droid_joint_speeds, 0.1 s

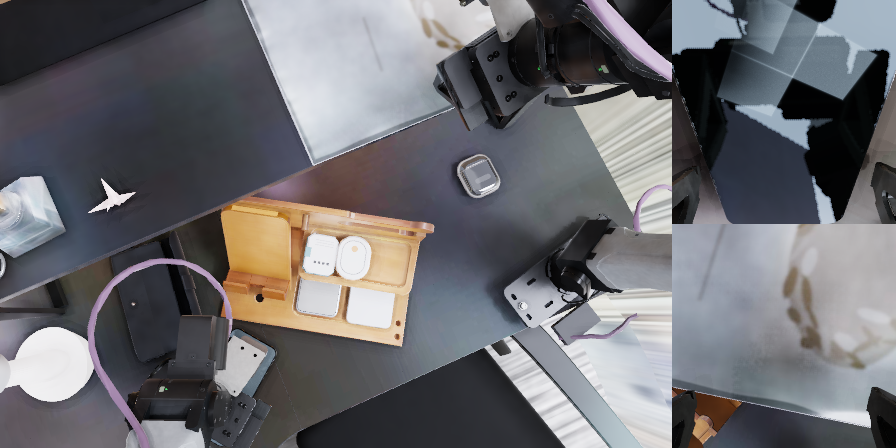R joints 15 74 91 -80 7 14, 270 -259 311, 47 0 -88, 0 -100 0, 90. L joints -36 85 36 -49 -4 27, 144 218 19, -7 14 -99, -90 -44 1, 89. Camera 151 5 787, 14 -10 -99, -58 -81 0

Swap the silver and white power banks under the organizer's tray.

[0.00, 0.00, 0.00, 0.00, 0.00, 0.00, 0.00, -0.36, -0.70, 0.09, 0.15, -0.12, -0.62, 0.00]
